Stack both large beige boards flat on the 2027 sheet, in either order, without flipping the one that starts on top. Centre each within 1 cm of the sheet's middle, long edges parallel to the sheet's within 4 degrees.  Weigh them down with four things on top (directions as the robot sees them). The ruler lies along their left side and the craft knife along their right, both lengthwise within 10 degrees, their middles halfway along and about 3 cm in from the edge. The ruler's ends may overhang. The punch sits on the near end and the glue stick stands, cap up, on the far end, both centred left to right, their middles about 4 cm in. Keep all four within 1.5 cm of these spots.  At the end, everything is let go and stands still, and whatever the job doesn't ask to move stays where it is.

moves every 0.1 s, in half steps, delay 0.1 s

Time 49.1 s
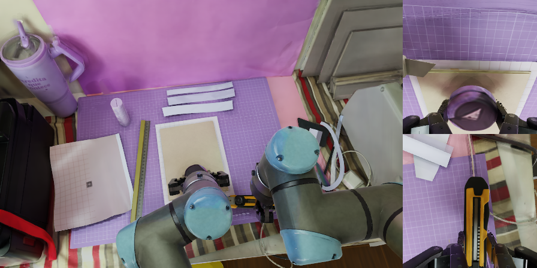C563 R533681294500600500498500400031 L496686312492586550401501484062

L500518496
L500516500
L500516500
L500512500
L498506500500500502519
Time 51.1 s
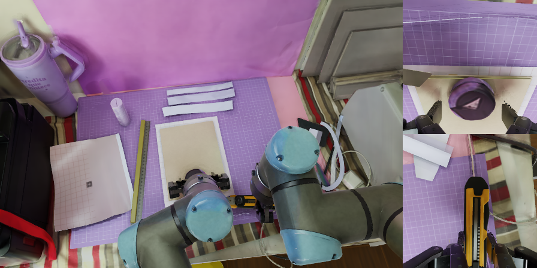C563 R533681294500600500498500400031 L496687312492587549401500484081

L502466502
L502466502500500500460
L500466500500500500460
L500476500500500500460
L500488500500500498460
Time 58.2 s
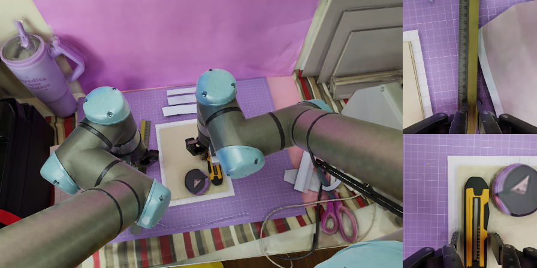C563 R507690329500600500401500484046 L456692321500600500400500500012

L500500498500500500487
hold
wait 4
R500488500 L500490498
R500476500 L502480498
R500464500 L502470500
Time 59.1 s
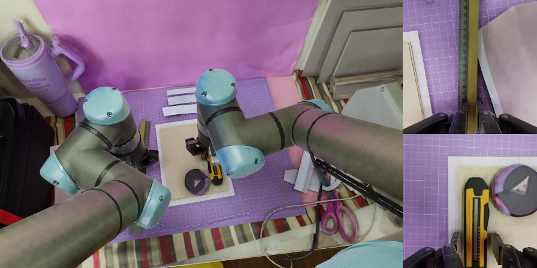C563 R507689329500600500401500484046 L456691320500600500400500500012

R500464502 L506466502
R500464502 L504466502
R500464502 L504466502
R500464500 L504468502
R500470502 L504472502
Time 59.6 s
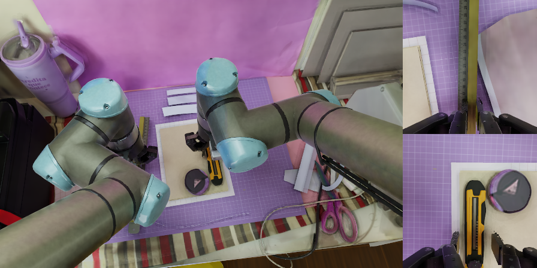C563 R507682329500600500401500484046 L457685320500600500400500500012

R500484502 L504484502
R500494502 L504492502
L502498502
L502498502
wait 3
R528490502
R594470504508500505500
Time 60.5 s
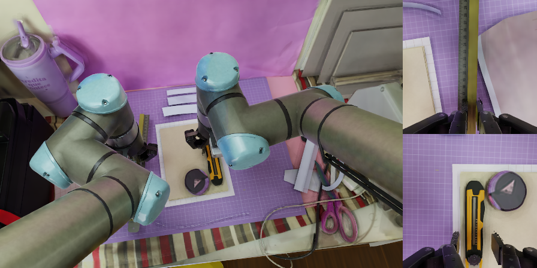C563 R507679329500600500401500484046 L457682320500600500400500500012

R669450496514500505500
R710444480520500506500
R694454466520500502500
R633472467514500499500
R560488481508500499500
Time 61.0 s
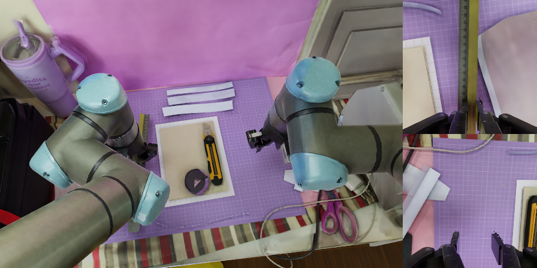C563 R544669326498599512401499484046 L457682320500600500400500500012

R514498495
hold
hold
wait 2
L525502510500494500490
L580506531500480500490
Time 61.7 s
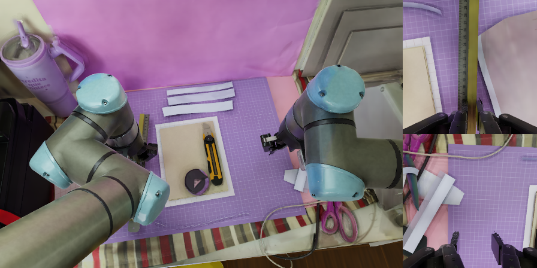C563 R548668324498599514401500483046 L457682321500600500400500500012

L631514545498470500490
L623518538498470500490
L567514518498484502490
L518508502
L498504498
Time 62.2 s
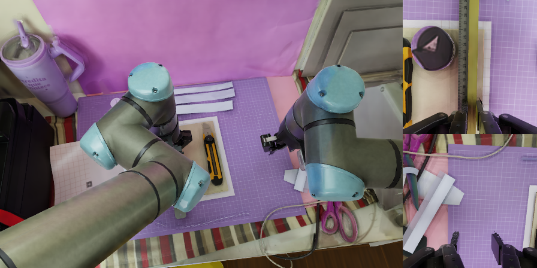C563 R548668324498599514401500483046 L477684328500600500401500483012

L500504498
L500504498
hold
hold
hold
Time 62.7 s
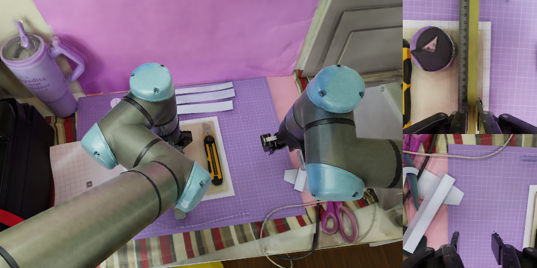C563 R548668324498599514401500483046 L477684327500600500401500483012

hold
L500512500
L500524500
L500526500
L498522498
L498518498
L498514500
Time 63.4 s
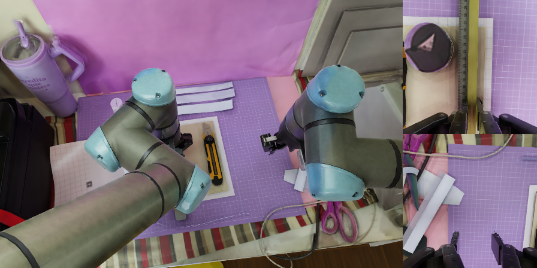C563 R548668324498599514401500483046 L477688328500600500401500483012

L500510500
L500506500500500500514
L500502500500500498511
L498500500500500500511
L498500498
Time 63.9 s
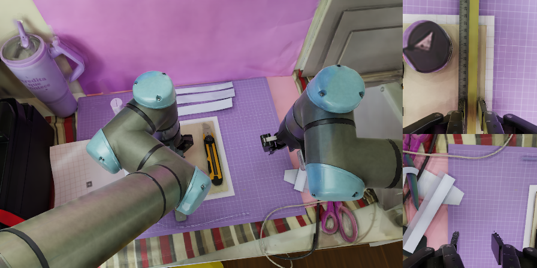C563 R548668324498599514401500483046 L478690328500600500401500483022

hold
hold
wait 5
L500488500
L500476500
L500468500
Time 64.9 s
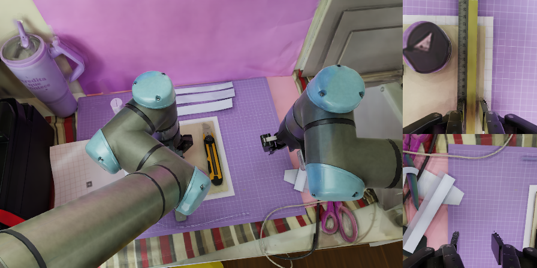C563 R548668324498599514401500483046 L477689327500600500401500483023

L502466502
L502470502
L502468502506500501538
L500468502512500501538
L500466502516500501537
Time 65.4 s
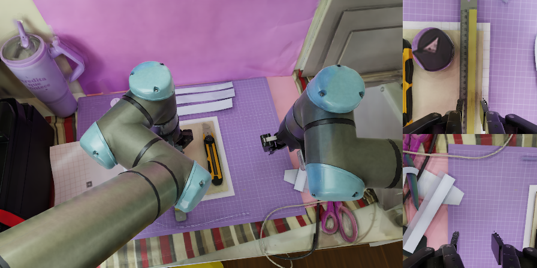C563 R548668324498599514401500483046 L477682327500600502401500483032

L498468502516500503523
L500468502514500503510
L498468502516500503500
L500480502510500501500
L500492500
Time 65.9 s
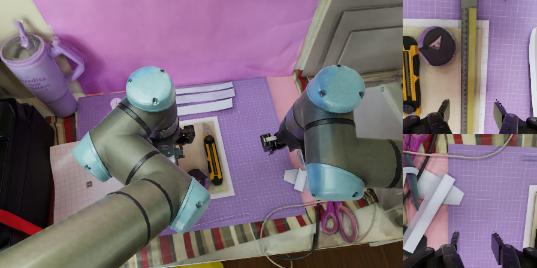C563 R548668324498599514401500483046 L477674328498599513401500483062

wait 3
L498502504
L495510512506500502500
L488520523514500505500
L481532533521500508500
L475538540525498510500
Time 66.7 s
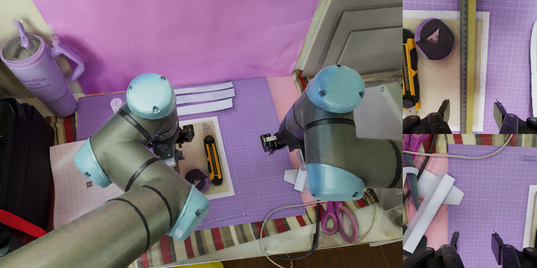C563 R548668324498599514401500483046 L476676331496598520401500483062

L470538544531496511500
L464534545535496511500
L458528543539494511500
L450522540539494511500
L447512534541492511500
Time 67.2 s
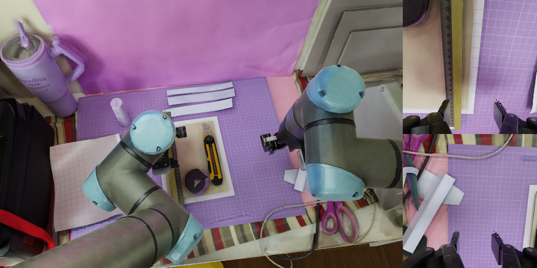C563 R548668324498599514401500483046 L469683341488589545402497479062

L444502525539490509500
L442494517539490509500
L439486509538488507500
L442482503533490509500
L446478497530490507500
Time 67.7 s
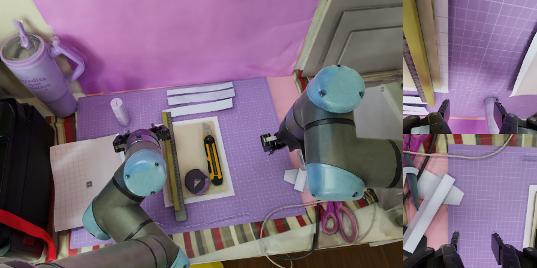C563 R548668324498599514401500483046 L456682346477569568404498471062

L456480494524492504500
L464484493518494504500
L478490494510496503500
L488496497
hold
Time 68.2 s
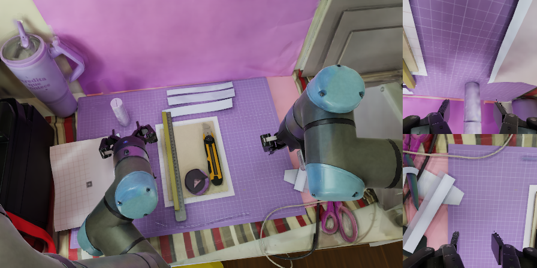C563 R548668324498599514401500483046 L448678345472558577406500466062

hold
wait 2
L495506510
L490510521
L488512529
L488512529
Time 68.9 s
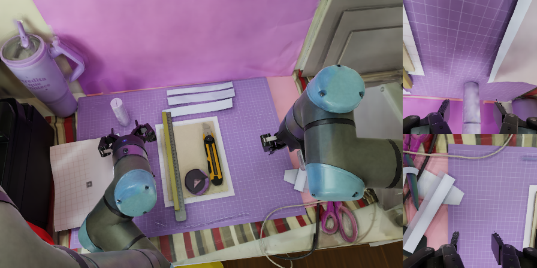C563 R548668324498599514401500483046 L446679347471557577406499465062

L488512527
L490510523
L490508523
L492508525
L490508529
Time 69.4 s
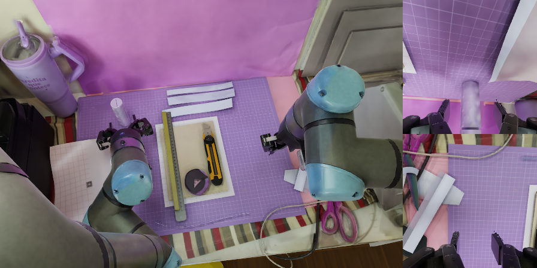C563 R548668324498599514401500483046 L444681352471557577406499465062

L489508531
L489508531
L494506520
L495504516
L495500514
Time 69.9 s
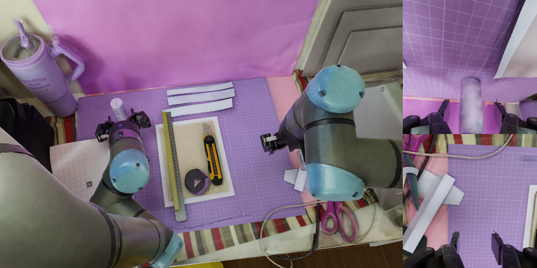C563 R548668324498599514401500483046 L442683358471557577406499465062

L495500514500500498460
L499500506500500498460
L500500502500500500460
L502500500500500500460
L500500500500500500467
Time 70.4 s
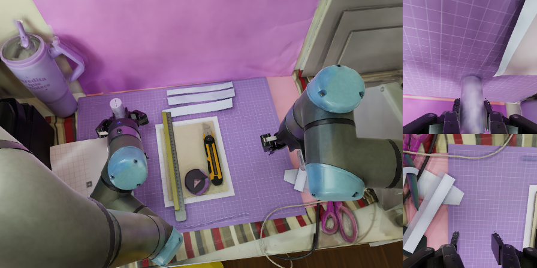C563 R548668324498599514401500483046 L441683360472558577406500465032

L502500500500500500467
L502500500500500500467
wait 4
L500488496
L502476494
L502474494
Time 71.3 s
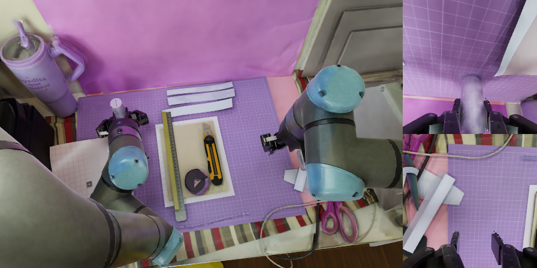C563 R548668324498599514401500483046 L441682360472558577406500465032

L503480488
L506482480
L508478475
L510476475
L508478475
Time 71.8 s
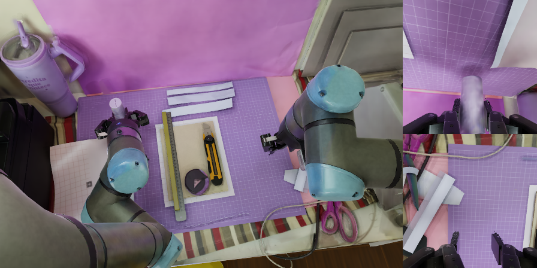C563 R548668324498599514401500483046 L443677356472558577406500465032

L508480475
L503488484
L502494494
hold
hold
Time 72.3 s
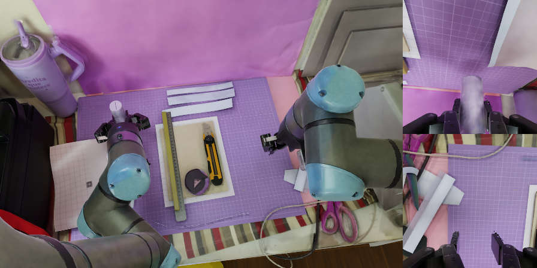C563 R548668324498599514401500483046 L444675352472558577406500465032

L556500501500506500490
L683504493500520500490
L797508473500534500490
L721508472500526500490
L649504468500518500490
L553502486500506500490
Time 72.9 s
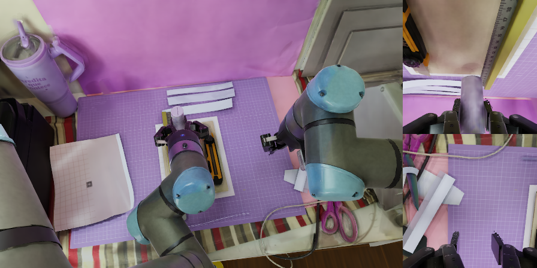C563 R548668324498599514401500483046 L484676349484558580402500481032

L545502490
hold
hold
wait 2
L498512500
L498524500
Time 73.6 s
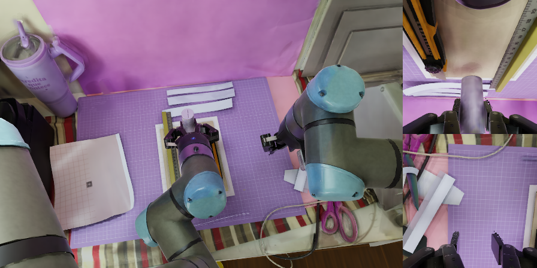C563 R548668324498599514401500483046 L490676347486558581401500483032

L500524500
L500518500
L500514500
L500514500
L500510500
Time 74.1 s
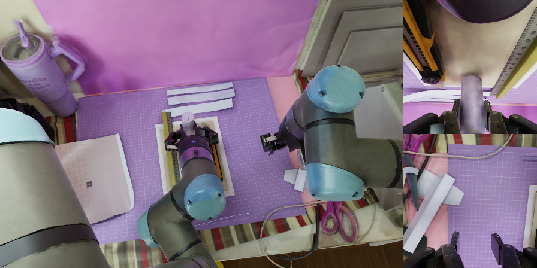C563 R548668324498599514401500483046 L490680347486558581401500483032

L500504500500500500528
L500502500500500500528
L500500500500500500528
L500500500500500500519
L500500500500500500506
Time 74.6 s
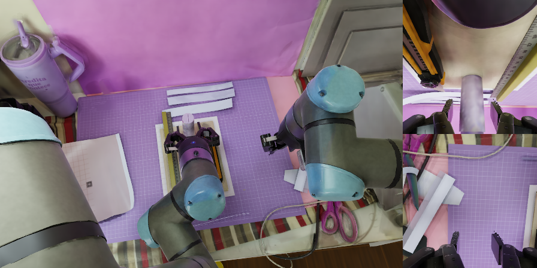C563 R548668324498599514401500483046 L490681347486558581401500483057

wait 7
L501494490
L504486480
L504480472
L506478472
L504480472
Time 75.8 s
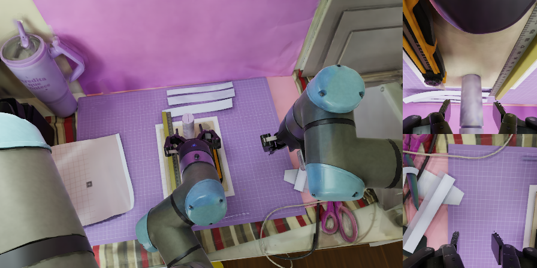C563 R548668324498599514401500483046 L491679344486558580401500483060

L504484478
L504482480
L504478482
L504472478
L504472478
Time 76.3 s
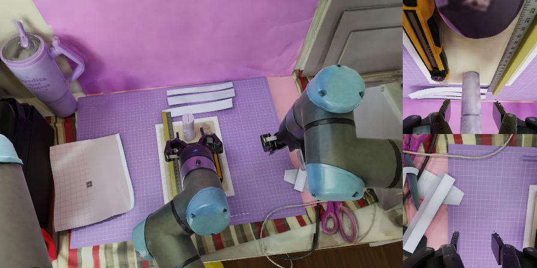C563 R548668324498599514401500483046 L491675339486558580401500483060

L504472476
L504472478
L503480484
L503490492
L500498496
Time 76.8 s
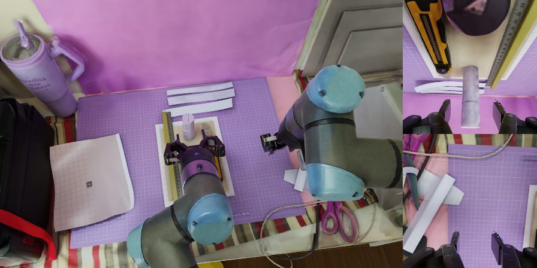C563 R548668324498599514401500483046 L492670335486558581401500483060

hold
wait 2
L494492498
L477478490498502500500
L452460478494502499500
L425446466490504499500
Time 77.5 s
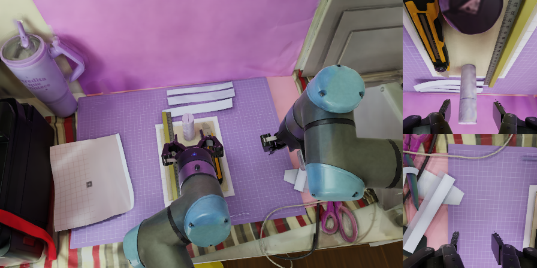C563 R548668324498599514401500483046 L490667334487558580401500484060

L406440454488504499500
L390446443486506499500
L383456434486506499500
L383472430486506497500
L391486433488506497500
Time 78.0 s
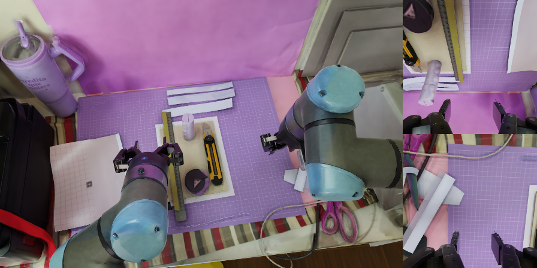C563 R548668324498599514401500483046 L467656322490566575401499488060

L407498438490504497500
L428504452492504499500
L455506468
L479504486
L494504496
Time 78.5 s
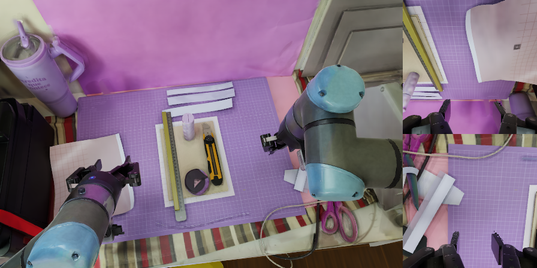C563 R548668324498599514401500483046 L450655311493570571400500491060

hold
hold
hold
hold
hold
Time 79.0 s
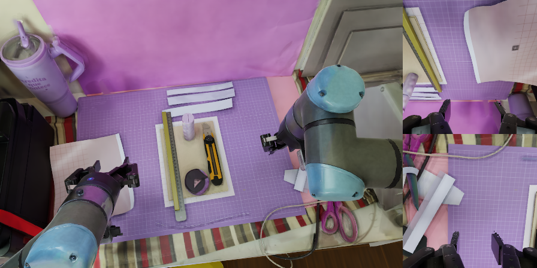C563 R548668324498599514401500483046 L450655310493571571400500491060

hold
hold
hold
hold
hold
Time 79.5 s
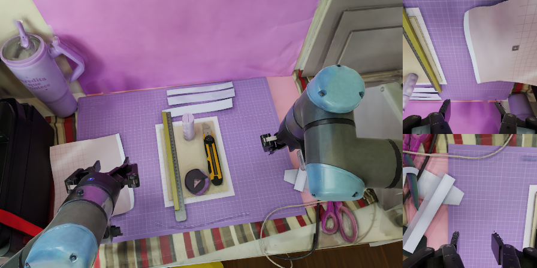C563 R548668324498599514401500483046 L450655310493571571400500491060

hold
hold
hold
hold
hold
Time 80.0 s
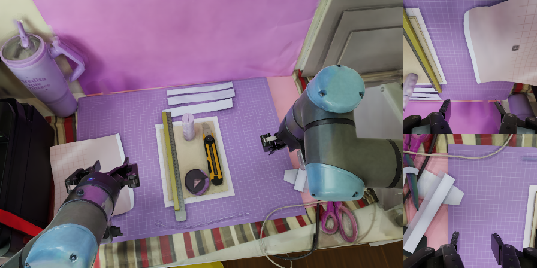C563 R548668324498599514401500483046 L450655310493571571400500491060

done
